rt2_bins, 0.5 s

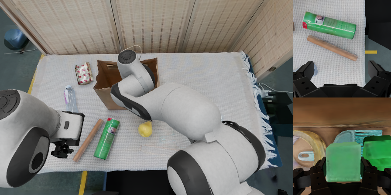R 639 74 93, 10 1 -100, 7 -100 0, 47. L 325 253 308, 0 1 -100, -100 -1 0, 85. Camera 233 -19 903, 40 2 -91, 5 -100 0

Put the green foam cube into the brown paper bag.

0 128 128 126 128 128 128 73 128 128 128 128 128 128 0
